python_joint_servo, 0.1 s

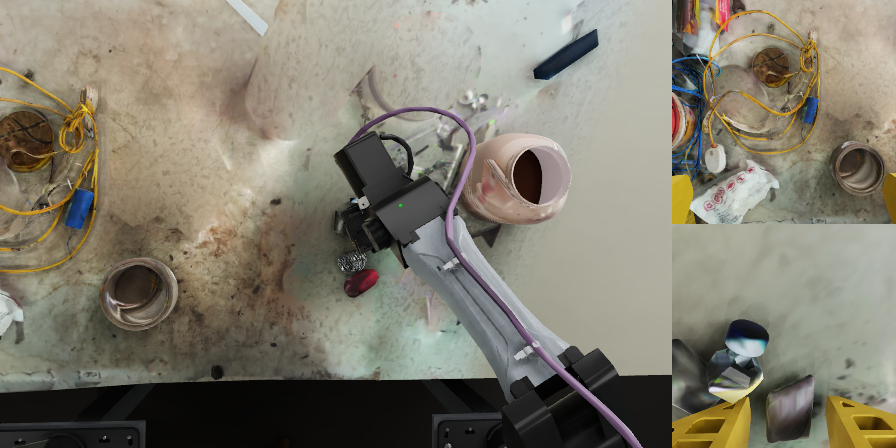R joints 30 118 80 -53 0 8, 320 -119 15, 0 0 -100, 38 -92 0, 34. L joints 12 78 98 -82 7 11, 282 347 308, 48 -2 -88, -3 -100 1, 93. Camera 299 6 860, 2 -8 -100, 0 -100 8
right.servo_j([0.530, 2.055, 1.405, -0.925, -0.004, 0.145])
right.gripper.move(0.034)
left.servo_j([0.209, 1.355, 1.707, -1.435, 0.125, 0.199])
left.gripper.move(0.093)

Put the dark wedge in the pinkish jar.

right.servo_j([0.530, 2.055, 1.403, -0.925, -0.004, 0.145])
right.gripper.move(0.000)
